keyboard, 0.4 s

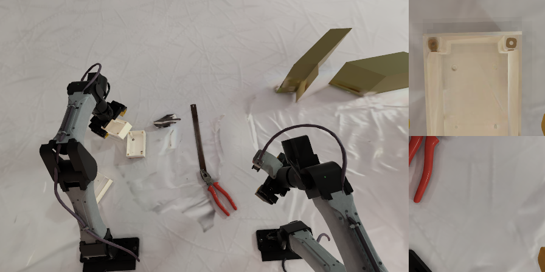R 200 704 155, -27 94 19, 57 0 82, 93. L -376 818 405, -3 100 1, 47 1 88, 93. Camera 886, 0 92 39, 100 0 0

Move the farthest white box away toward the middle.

L> f10 s1
